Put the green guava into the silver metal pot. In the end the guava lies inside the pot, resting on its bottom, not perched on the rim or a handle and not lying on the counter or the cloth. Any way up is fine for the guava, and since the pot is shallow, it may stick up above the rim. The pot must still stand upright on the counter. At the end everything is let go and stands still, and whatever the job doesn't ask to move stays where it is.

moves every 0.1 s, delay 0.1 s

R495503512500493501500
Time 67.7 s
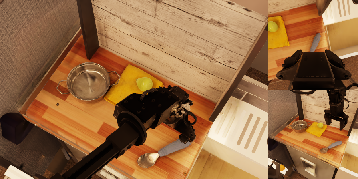C567 R519661303519598508429508569051

R493507525499485501500
R488510534498482502500
R487512536498482502500
R491509527499486501500
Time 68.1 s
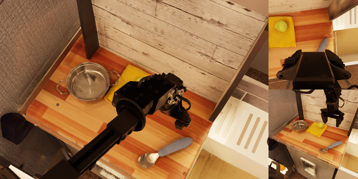C567 R515663313515598510417507556051

R491510527499487501500
R490512531499485501500
R491511527499486501500
R491514525498487501500
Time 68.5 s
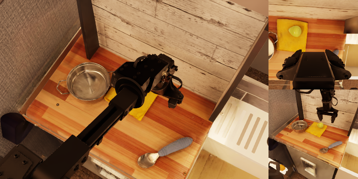C567 R512667323510599512409505541051

R492514525499487501500
R492514524499487501500
R495509515499492500500
R496509513499492500500
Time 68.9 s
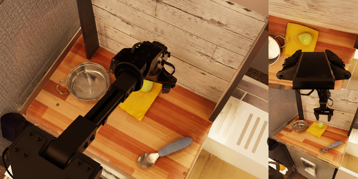C567 R509671331507599512404503529051

R497509512500490500500
R497510512500490500500
R497509510499491500500
R498506509500493500500
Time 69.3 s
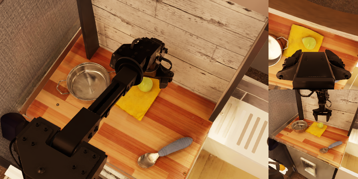C567 R508675334504599512402502518051

R498506507499492501500
R499507506499489500500
R499507507500489500500
R499507506499490501500
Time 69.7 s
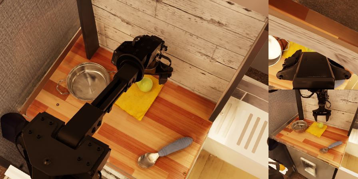C567 R507676336502599513400501508051

R500504504499494500500
R500503502
hold
hold
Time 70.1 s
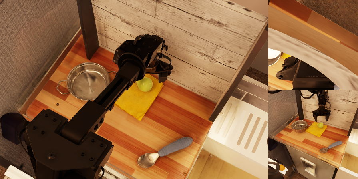C567 R507677337501599513400500504051

hold
hold
hold
hold
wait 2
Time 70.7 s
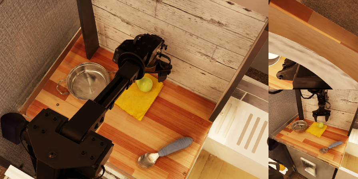C567 R507678337501599513400500503051

R498512501
R497524501501499500500
R497529501
R498529500
R499520500499500500493
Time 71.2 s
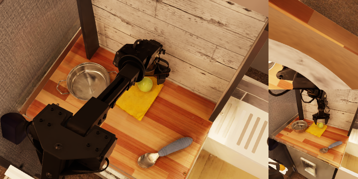C567 R507687339501599513400501502049

R499512500500500500493
R500505500500500500460
R499503499500500500460
R499502499500500500465
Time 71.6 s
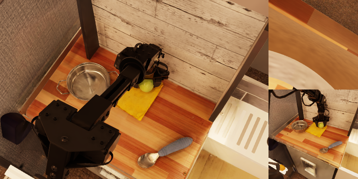C567 R507688339501599513400501502036

R500502499500500500465
R500503499500500500465
R499490498
R498478497
R491466496
R484458496
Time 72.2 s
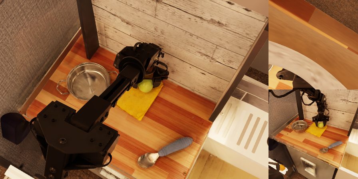C567 R504681338500599512400500500036

R488473497
R495489499
R500498498
R500500498
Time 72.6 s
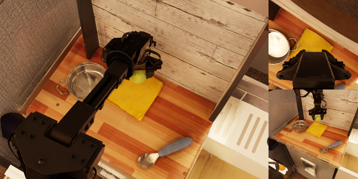C567 R502675338501599515400501497036

R500500498
R501500497499503500490
R501500498
hold
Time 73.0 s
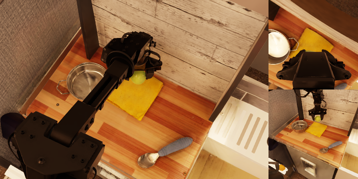C567 R502676338501599514400501499036

hold
hold
R485499500
R470500501
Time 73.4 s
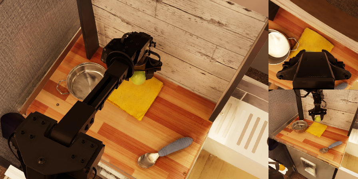C567 R501676337500599512400500502036

R469501502
R467499505502497500490
R466500505
R463501504
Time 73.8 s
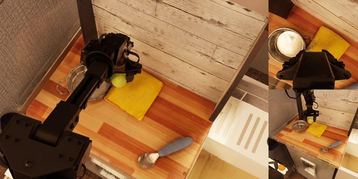C567 R488678337499599510400499502036

R471499504
R475509504502498499490
R475520504
R479520502
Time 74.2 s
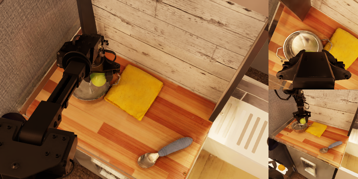C567 R478680338500599513400500502036

R485522502
R492528502
R496522500
R497513500
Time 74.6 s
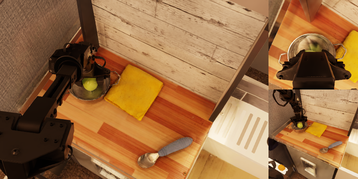C567 R474689338500599512400500501036

R498506502501499500514
R499503502501499500510
R499490502501499500508
R498477502
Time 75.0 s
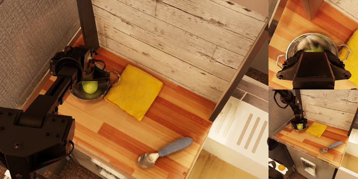C567 R474690338500599512400500501045

R499459502501500500505
R499445503502500500505
R499462507504499499500
R499484506504499499500
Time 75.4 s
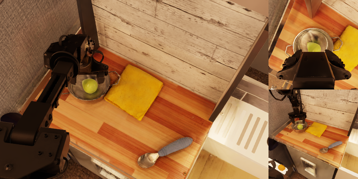C567 R474674338500599512400500501050

R499496503
R499498502
R499499502
R499498502
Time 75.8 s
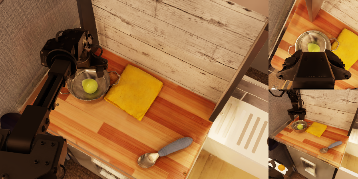C567 R473674338500599513400500500050

R499499502
hold
hold
hold
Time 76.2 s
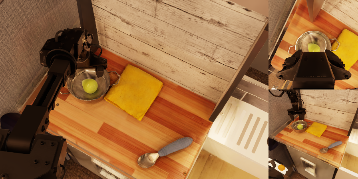C567 R473673338500599513400500500050

hold
hold
hold
hold
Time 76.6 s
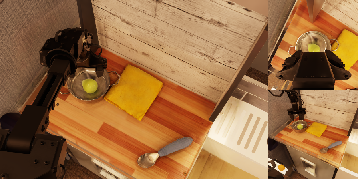C567 R473673338500599513400500500050

hold
hold
hold
hold
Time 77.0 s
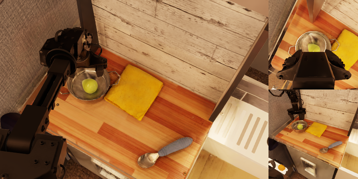C567 R473673338500599513400500500050

done
